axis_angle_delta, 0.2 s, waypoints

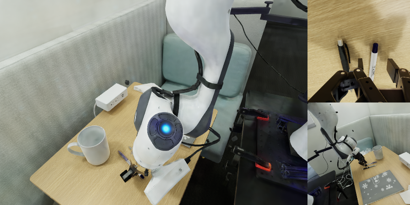R 481 220 20, 31 -15 -94, 41 91 -1, 43. Camera 308 478 604, 29 -68 -67, -92 -39 0

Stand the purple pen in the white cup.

position: 0.1 0.1 -0.5; rotation: 0.98 -0.17 -0.07 0.1; gripper: 4.4
